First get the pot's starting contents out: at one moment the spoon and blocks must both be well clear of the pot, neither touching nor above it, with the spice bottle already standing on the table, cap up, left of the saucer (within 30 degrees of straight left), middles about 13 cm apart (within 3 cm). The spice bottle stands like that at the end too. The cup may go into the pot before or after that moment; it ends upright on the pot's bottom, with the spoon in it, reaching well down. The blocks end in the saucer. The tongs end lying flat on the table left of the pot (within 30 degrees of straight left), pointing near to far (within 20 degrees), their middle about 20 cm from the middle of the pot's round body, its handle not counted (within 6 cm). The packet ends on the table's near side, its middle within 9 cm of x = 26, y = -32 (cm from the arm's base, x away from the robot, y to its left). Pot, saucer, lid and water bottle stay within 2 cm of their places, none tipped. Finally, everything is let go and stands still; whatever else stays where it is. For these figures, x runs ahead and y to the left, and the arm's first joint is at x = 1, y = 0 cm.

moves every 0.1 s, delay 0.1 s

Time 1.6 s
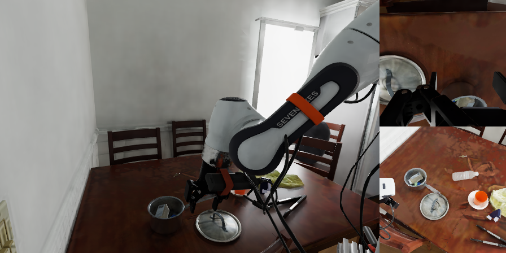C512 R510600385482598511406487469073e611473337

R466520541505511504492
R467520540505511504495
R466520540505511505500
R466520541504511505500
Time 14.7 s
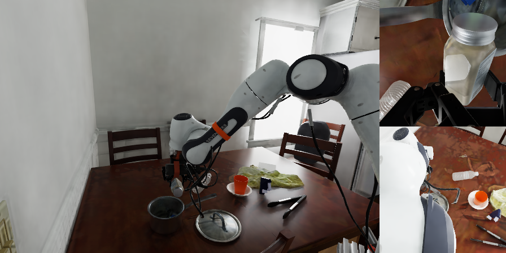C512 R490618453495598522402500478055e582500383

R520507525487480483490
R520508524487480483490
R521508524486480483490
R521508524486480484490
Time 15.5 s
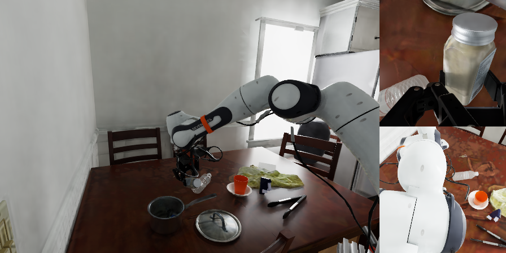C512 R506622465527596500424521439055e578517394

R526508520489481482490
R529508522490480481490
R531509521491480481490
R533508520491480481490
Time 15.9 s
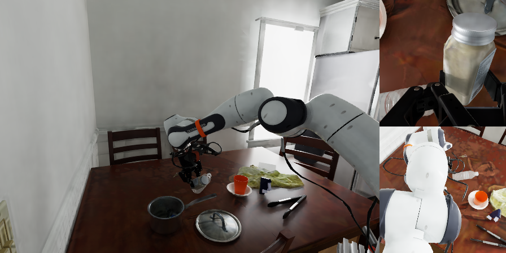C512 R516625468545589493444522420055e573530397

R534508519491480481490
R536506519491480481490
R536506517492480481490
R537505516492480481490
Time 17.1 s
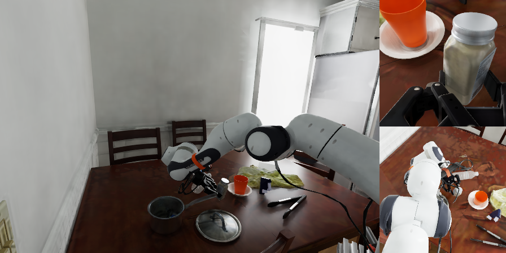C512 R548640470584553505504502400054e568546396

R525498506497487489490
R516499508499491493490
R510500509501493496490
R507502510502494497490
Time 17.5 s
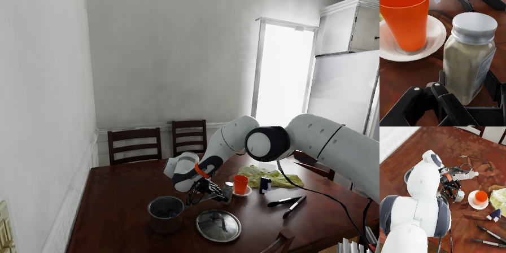C512 R552643469587549508510497401054e567545396

R506500511503495498490
R505502511503495498490
R504503511503496498490
R504504511503496498490
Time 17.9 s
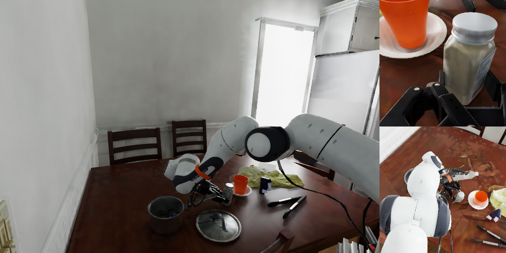C512 R552644469587549508511497401054e567546396

R504503511503496498490
R501505510503496498490
R499508510503496498490
R498508510503497498490
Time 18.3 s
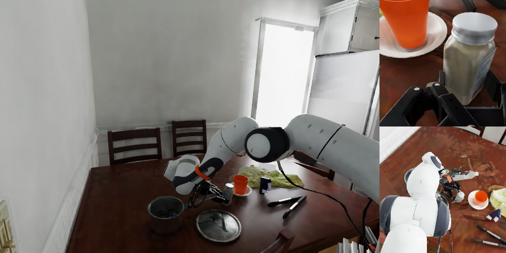C512 R552644469587548509512498401054e567546396

R499508510503497499490
R499508510502497499490
R499508510502497500490
R499508510502497500490
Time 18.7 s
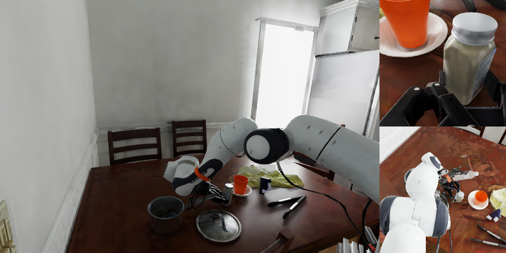C512 R552644469588547510512498401054e567547395

R500508510502497500490
R500508509
R500508509502498500514
R500507507501499500510
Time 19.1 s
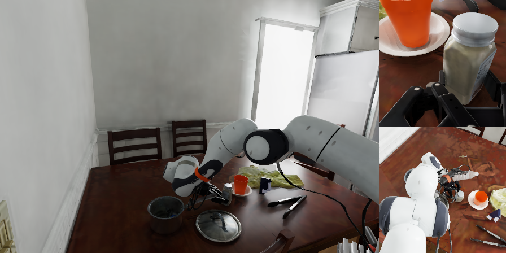C512 R552645470588547511513499401055e566548395

R501507506501499500510
R501504505
R501499505
R500495504
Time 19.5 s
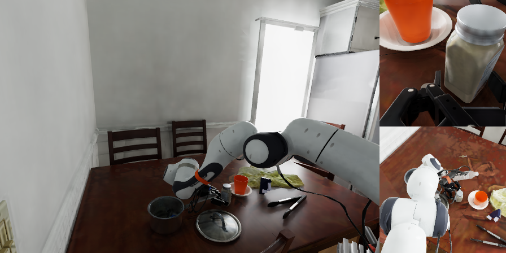C512 R552648471587547512514499401064e566550395

R499494503
R499495501
R500496500
R501497499
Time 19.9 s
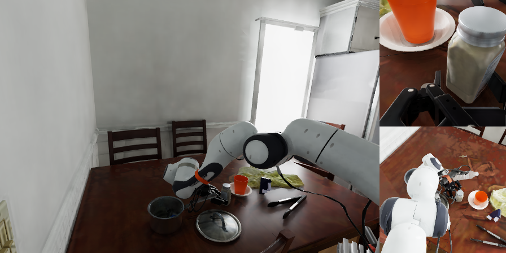C512 R552647472587547512514500401064e566550395

R501497499
R501497499
R501497498
R501497498
R501498498
R502498498
R502498498
R502498498
R502498498
R502498498
R502499498
R501499498
hold
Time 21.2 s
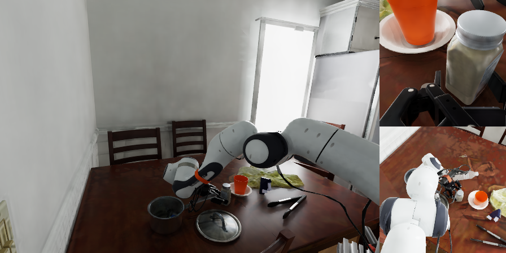C512 R552646472588547513515500401064e566549395

hold
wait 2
R496497499
R492492499
R478477494501502502500
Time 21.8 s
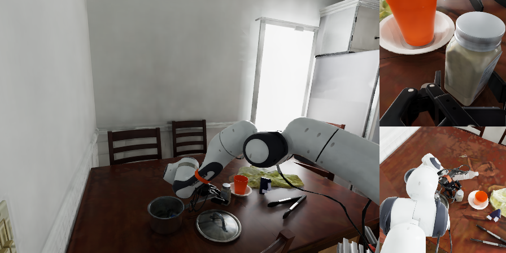C512 R552646472588546513515500401064e566548395

R465463490501503504500
R454453483502507508500
R449450475503511513500
R447455471504514516500
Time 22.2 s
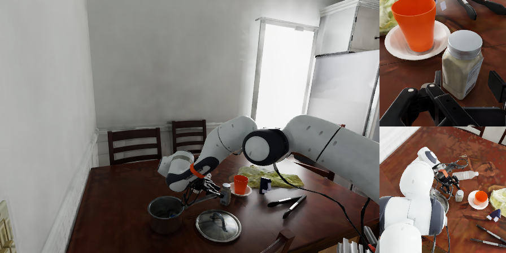C512 R542633468586549512512503401064e564544392

R448460468505516518500
R451470470505516517500
R455479471505516516500
R458486473505515515500
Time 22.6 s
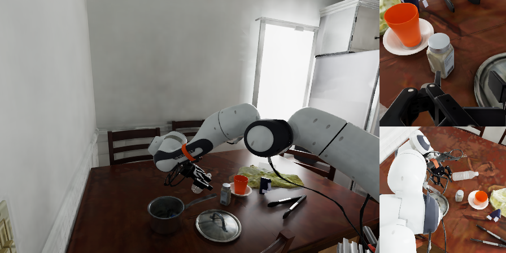C512 R527619460579562504498509400064e562538389

R458492474505516515493
R456494474505516515493
R456494474505516515500
R454496473505516515500
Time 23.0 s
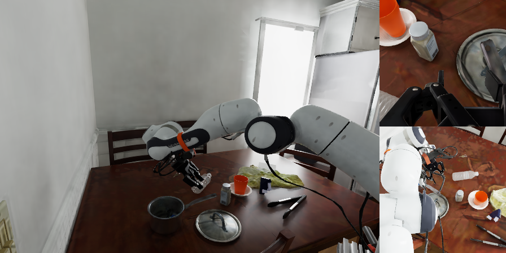C512 R514616451569572498482514403057e561536387

R453498473505516515500
R452501475506515516500
R451506476506515517500e499494497
R451510476506515517500
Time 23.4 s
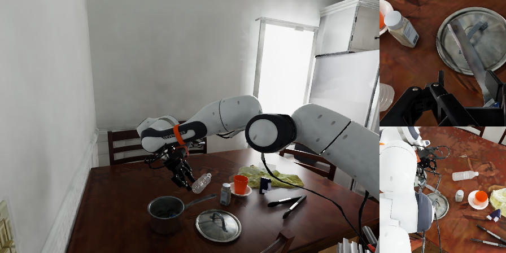C512 R503615444560580494470516406057e560535385

R454512476505515516500
R458516477505514515500
R463518480504513513500
R469518483503511511500
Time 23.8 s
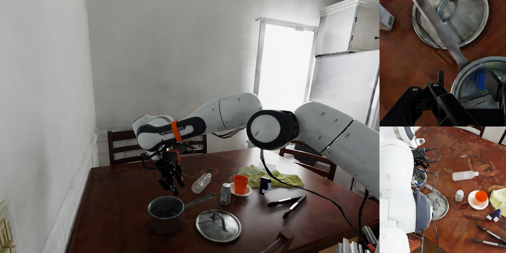C512 R490619436547588493456516412057e560532384

R475516486503510509500
R478514488502509508500
R483510491501507507500
R485508492501506506500
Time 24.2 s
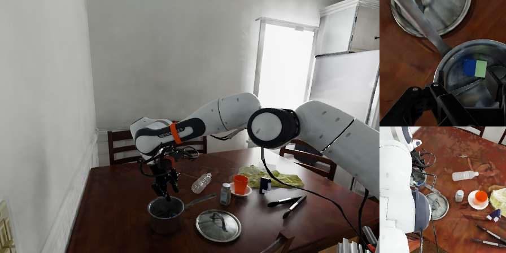C512 R485622433542591493451516415057e560532383

R486507494501506506500
R487506494501506506500
R487507494500505506500
R487507493500505506500
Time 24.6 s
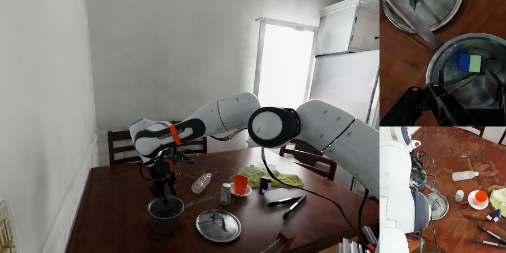C512 R483624432539592493448516416057e560531383

R487507493500505506500
R489505495500505505500
R491503496500505504500
R492502497499504504500
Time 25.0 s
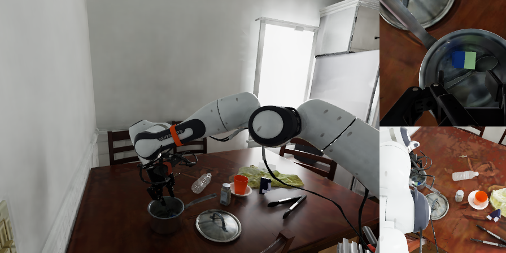C512 R482625431537592493447515417057e560530383

R493502498499504504500
R493502498499503504500
R493502498499503503500
R495501499499503503500
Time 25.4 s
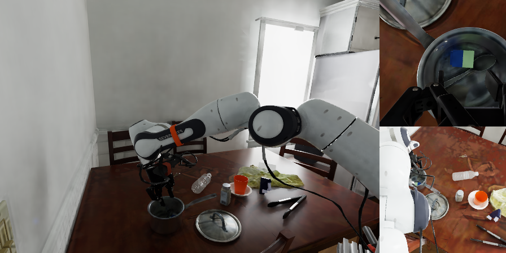C512 R481625431536593493445514417057e560530383

R497501500
hold
hold
hold
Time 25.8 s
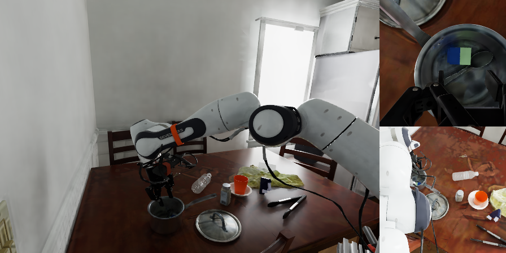C512 R480626431534594491443513419057e561530384

hold
hold
hold
hold
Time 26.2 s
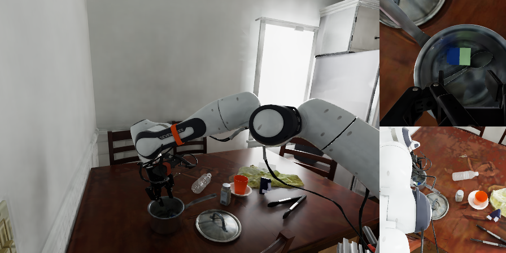C512 R480626430534594491443512418057e561530384

hold
R499504501
R498509502501499499500
R500519501501498499500
R501530500501497500500
R503534500501497500500
R507533502501497499500
R509529505
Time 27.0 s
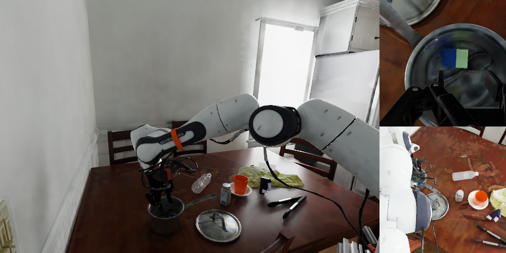C512 R481634428534594490445511417057e561531384

R509525507
R508523507
R508523507502498499500
R508522506503498499500
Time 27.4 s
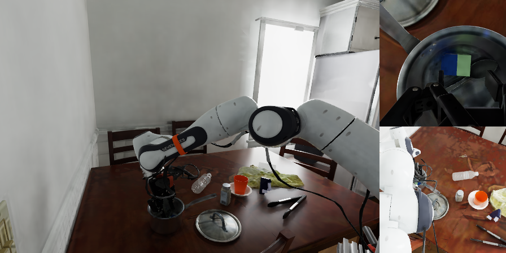C512 R483639427534594489445510417057e561531385

R508522506503498499500
R507519507503499499500
R507515507503499499500
R505510507503499499500
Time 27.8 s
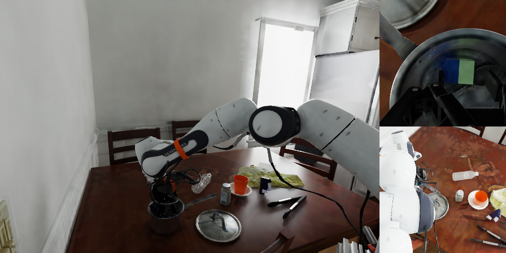C512 R485643427533594489445510417057e562531386

R503508507503498499500
R502505507503498499500
R502504507503498499500
R502503507503498499460
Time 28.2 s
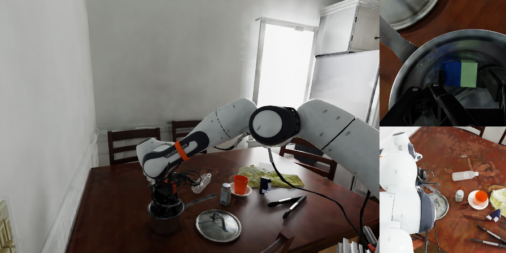C512 R485644427533594489445510417057e562531386

R502503507503498499460
R501502506502499499460
R500502504502499499460
R500502503501500499460
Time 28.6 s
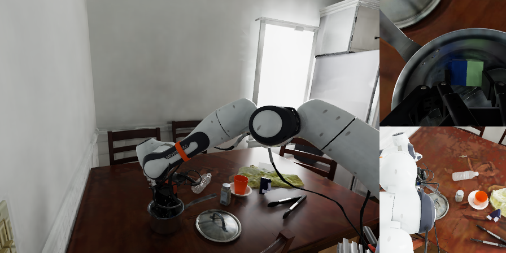C512 R486644429534594492446512417043e562531386

R500502502501500499460
R499500501
R499498500
R498493500
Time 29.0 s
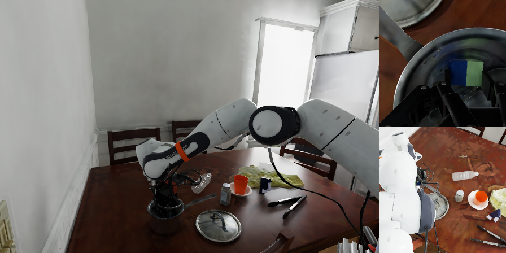C512 R486644429534594492446513417043e562531386

R497488500
R495481500
R494475501
R494468500
R495464499
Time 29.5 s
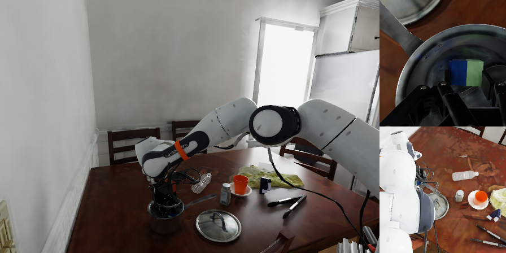C512 R484641429533594494446513417043e562530385

R497459497
R500455495
R501452494
R501450494497500499490
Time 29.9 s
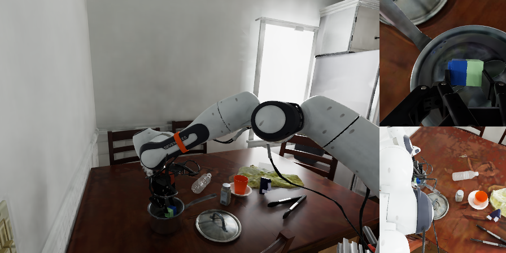C512 R483629431534594496446516417043e562526384

R498458494496500499490
R495468495495500500490
R495480494495500500490
R496489493494499500490
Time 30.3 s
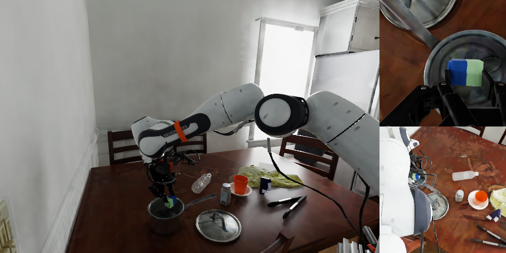C512 R482621432534594497445517418043e563523383

R498493491494499500490
R498495491494499500490
R498495491494499500490
R498495491494499500490
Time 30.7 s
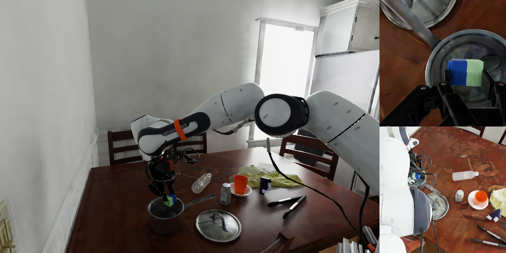C512 R482621432535594496446517418043e563523383

R497496493495499500490
R497498496497500500490
R497501498
R498503499
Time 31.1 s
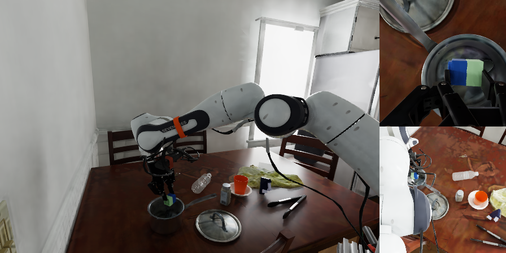C512 R482619430535593493446514417043e563524383

R499503500
hold
hold
hold
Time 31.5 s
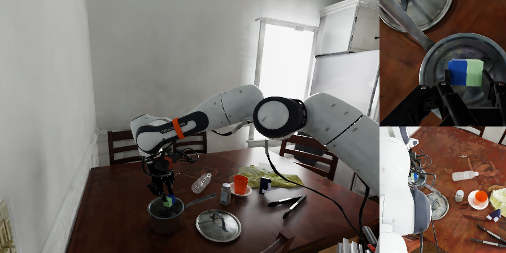C512 R482620430535593492446513417043e562525383

R500498500
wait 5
R504497505500497500490
R506495510500493500490
R512491522501485499490
R517487533502479499490
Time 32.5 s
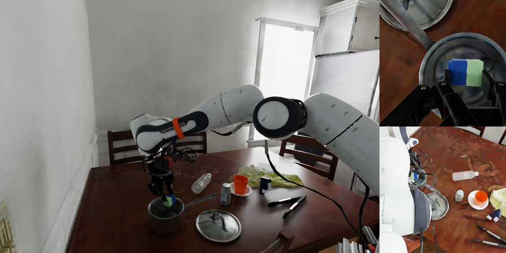C512 R482619432535593494453512413043e563525383

R521488541502474498490
R523491543503472498490
R524498543503471499490
R524505542503470499490
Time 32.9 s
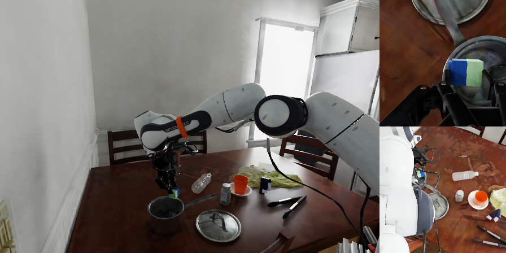C512 R487617443537593502474513404043e565523385

R525510541503469499490
R525513540503469499490
R524516539503468499490
R524518538503468499490
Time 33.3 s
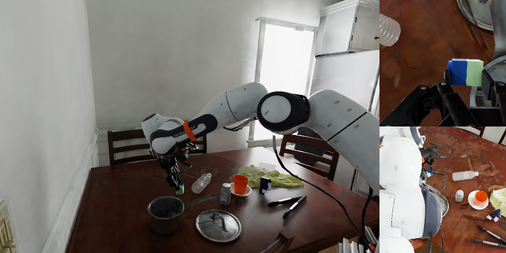C512 R492621455536592514502514401043e568521388

R524522535503470499490
R523524533502471499490
R521527530502472499490
R519528528502474499490
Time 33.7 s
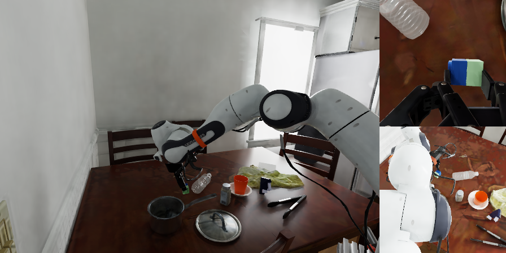C512 R498629467532592523529514405043e572521392

R514522519502481500490
R509523513502485500490
R505524509502488501490
R502523507502490501490
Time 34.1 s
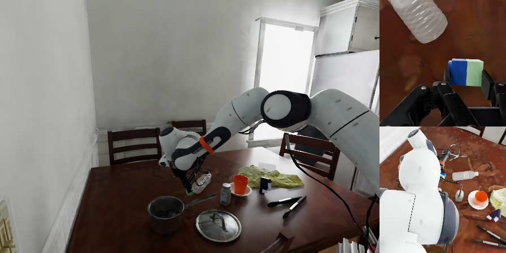C512 R502635472529591528542514410043e574522394

R501523505502492501490
R501521504501494502490
R500518503501495502490
R499516503501496502490e497503499
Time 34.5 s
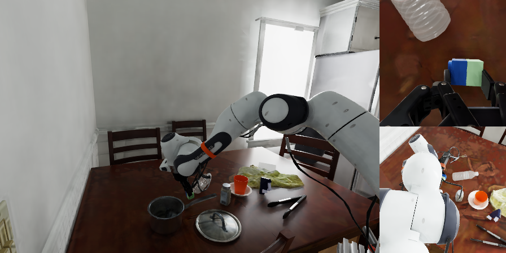C512 R503641472528591529545514412043e574524395

R499514503502496502490e497502499
R498513502502496502490
R497513500501497502490
R497512500501497502490
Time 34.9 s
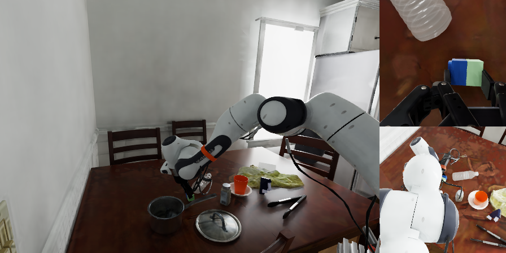C512 R503644473528591530546515413043e574525395

R498510500501497502490
R497508501501497502490
R497506501501498502490
R497505501501498502490
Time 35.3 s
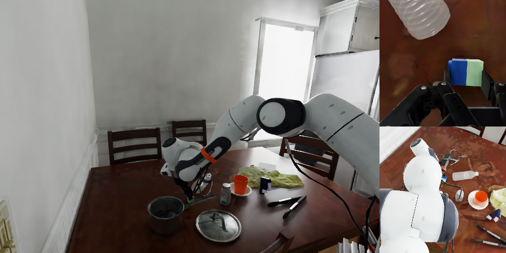C512 R503645473528591530546514413043e573526396

R497504502501498502490
R497504502501498502490
R498504501501498501514
R499504500501498501513
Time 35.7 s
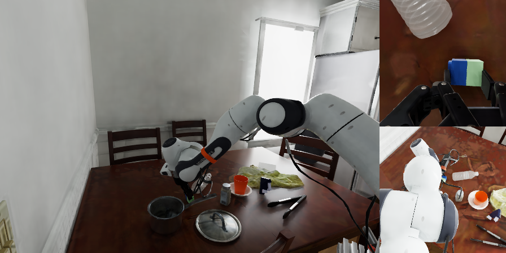C512 R502645473527591531547516413043e573526396

R500504499500498500513
R501504499500499500506
R502501499
hold
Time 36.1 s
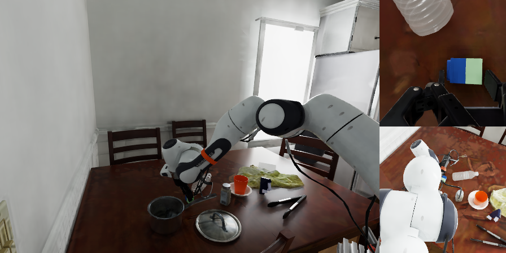C512 R502647473526591531548516414056e573526395

R501498500
R500497500
R500497500
R500497500
R500497500
R501497500
R501497500
R501498500
R501498499
hold
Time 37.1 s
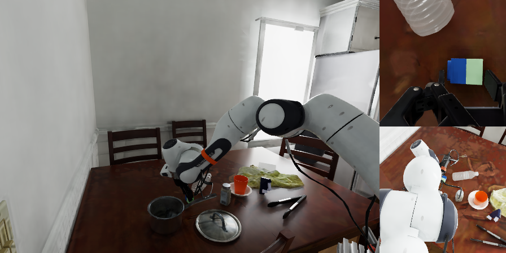C512 R502646473526591531548516414056e573526395

hold
hold
hold
hold
hold
